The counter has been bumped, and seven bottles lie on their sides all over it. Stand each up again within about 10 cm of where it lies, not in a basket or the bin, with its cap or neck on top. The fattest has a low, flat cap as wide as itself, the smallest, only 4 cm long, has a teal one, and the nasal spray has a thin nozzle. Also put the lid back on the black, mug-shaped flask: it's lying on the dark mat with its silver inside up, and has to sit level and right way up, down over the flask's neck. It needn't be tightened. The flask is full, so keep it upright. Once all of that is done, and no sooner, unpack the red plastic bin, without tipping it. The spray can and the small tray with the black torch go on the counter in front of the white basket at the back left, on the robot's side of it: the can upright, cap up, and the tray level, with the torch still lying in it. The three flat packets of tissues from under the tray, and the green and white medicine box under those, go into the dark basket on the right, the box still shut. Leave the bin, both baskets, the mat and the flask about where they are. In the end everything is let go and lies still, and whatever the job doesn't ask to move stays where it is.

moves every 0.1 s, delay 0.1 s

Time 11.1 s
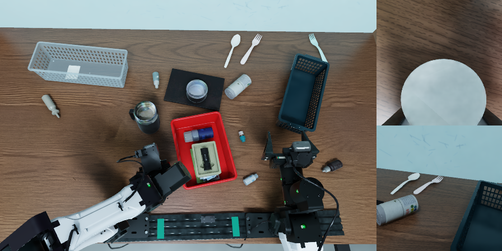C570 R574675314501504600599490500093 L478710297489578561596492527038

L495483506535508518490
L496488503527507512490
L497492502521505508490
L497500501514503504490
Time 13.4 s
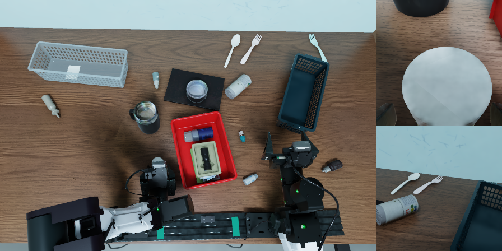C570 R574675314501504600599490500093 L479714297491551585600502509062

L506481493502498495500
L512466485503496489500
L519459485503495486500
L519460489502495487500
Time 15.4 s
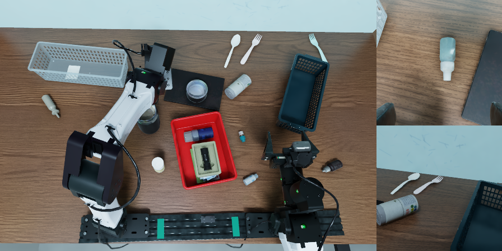C570 R574675314501504600599490500093 L474688368487581558599506515062

L498527535500503493500
L498520529502502495500
L500517515501500498500
L502518506499499500500
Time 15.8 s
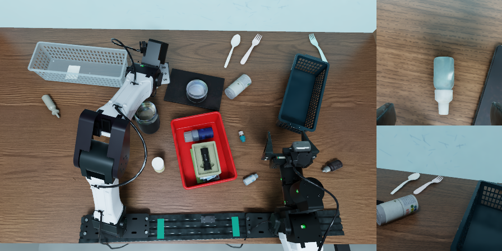C570 R574675314501504600599490500093 L472699377491582556599501514062

L502512503
L501509503
L500507503
L500507503
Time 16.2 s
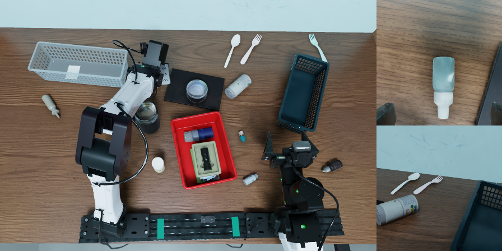C570 R574675314501504600599490500093 L472701377491583556599501514062

L500507503
L500507503
L500506502
L500503502
L500500502
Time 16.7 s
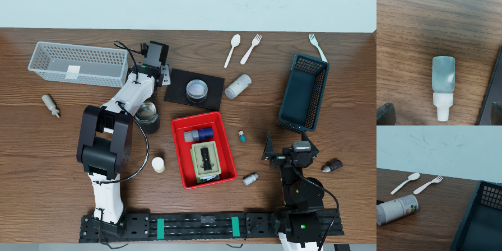C570 R574675314501504600599490500093 L472703378491583555599501514062

L500499502
L500498502
L500499501
L500499501
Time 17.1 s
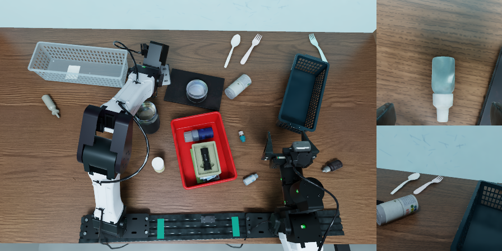C570 R574675314501504600599490500093 L473703378491583555599501514062

hold
hold
L500499501
L500498501
L500498501
hold
hold
L500498501
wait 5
L499516506500502500484
L498532511499503500484
L499538514499503500492
L499536514498503500500
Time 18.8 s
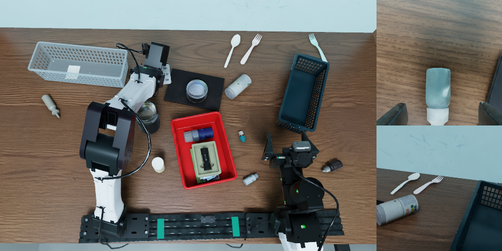C570 R574675314501504600599490500093 L473708381492582557599500514046

L498523514
L497514513
L497511507
L497511502
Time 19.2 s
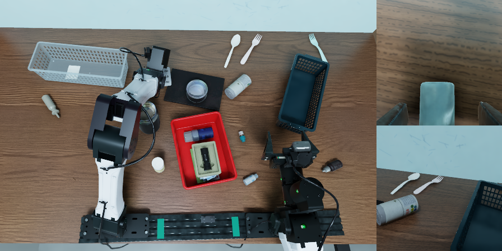C570 R574675314501504600599490500093 L473716385491582557599501514046

L498509499
L498507497
L497508496497502500500
L497508496497502500500
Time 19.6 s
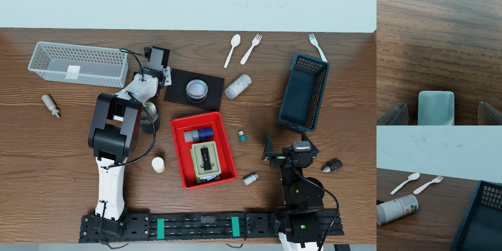C570 R574675314501504600599490500093 L473717386491581558599501513046

L498508496
L498507496
L498506496
L498505496
L499505496
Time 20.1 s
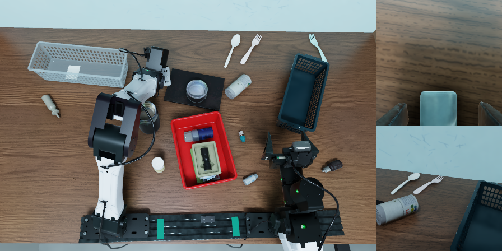C570 R574675314501504600599490500093 L472718386492582557599501512046

L500505496
L499504496
L499504497
L499503497
L499503497
